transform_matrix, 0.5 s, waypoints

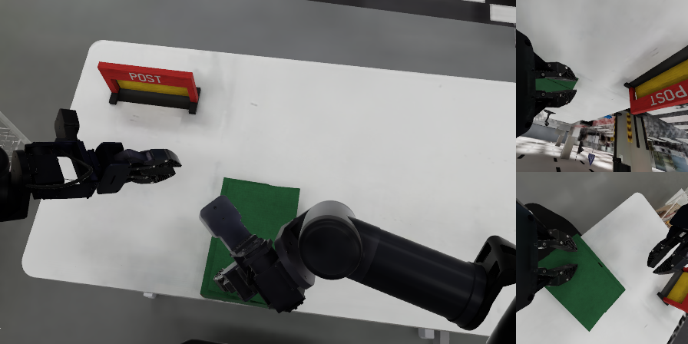R 274 87 94, 16 27 -95, 73 -68 -8, 31. L 457 243 110, 37 -69 -62, 43 -47 77, 21. Camera 141 28 926, 37 4 -93, 12 -99 0
right matrix: 0.665 0.730 0.156 0.274 0.681 -0.679 0.274 0.087 0.306 -0.076 -0.949 0.094; gripper: 0.031
left matrix: 0.823 0.432 0.368 0.457 0.554 -0.466 -0.690 0.243 -0.126 0.772 -0.623 0.110; gripper: 0.021

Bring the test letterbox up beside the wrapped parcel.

right matrix: 0.889 0.432 0.151 0.238 0.410 -0.899 0.155 0.081 0.203 -0.076 -0.976 0.091; gripper: 0.052
left matrix: 0.575 0.642 0.507 0.527 0.809 -0.357 -0.467 0.276 -0.119 0.678 -0.725 0.127; gripper: 0.044
